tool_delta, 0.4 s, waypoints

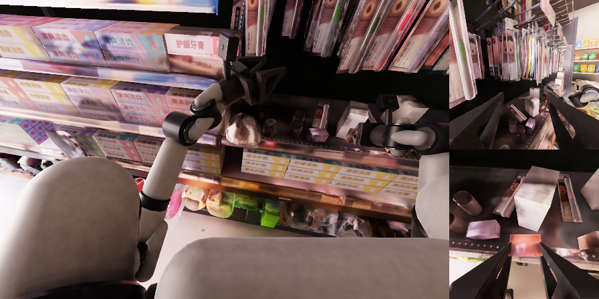R 442 386 446, 9 62 78, 99 0 -11, 40. L 108 166 430, 85 -32 41, 43 0 -90, 70. Base. Camera 467, 0 72 69, 100 0 0

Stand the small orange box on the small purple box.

R508438496513500490496 L500500500500500500501 B500500500
